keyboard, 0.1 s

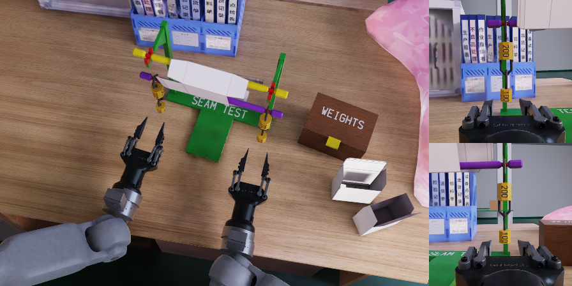R 102 1083 423, 24 -3 97, 97 1 -24, 43. L -150 1082 506, 30 -1 95, 95 1 -30, 44. Camera 1163, 0 92 39, 100 0 0

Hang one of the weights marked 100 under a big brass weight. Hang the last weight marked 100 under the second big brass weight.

R> f2 s2 L> a1 s2
